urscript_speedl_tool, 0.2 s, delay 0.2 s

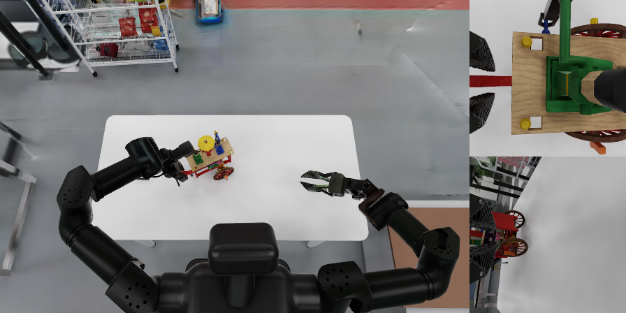R 260 1194 380, -81 49 30, -26 15 -95, 17. L -232 1269 434, 23 97 12, 45 0 -89, 28. Camera 1346, -1 93 37, 100 1 0

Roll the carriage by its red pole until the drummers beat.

speedl(in_tool([0.000, 0.000, 0.000, 0.00, 0.00, 0.00]), a=5) # right
rq_move(208) # right
speedl(in_tool([-0.001, -0.001, -0.002, 0.00, 0.00, 0.00]), a=5) # left
rq_move(255) # left
